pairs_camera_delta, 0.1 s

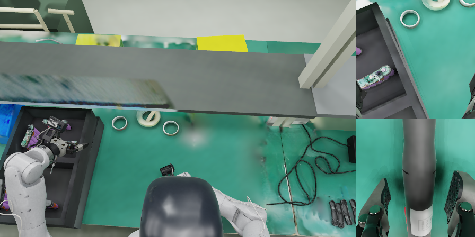R -4 369 1346, -6 35 93, 90 -38 20, 67. L -428 77 1076, 35 -37 86, 89 40 -19, 121. Camera 1376, 0 -47 -88

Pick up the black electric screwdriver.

R: position x=+0 y=+0 z=+0 rotation rx=-0.1 ry=+0.0 rz=+0.0 grip=-40
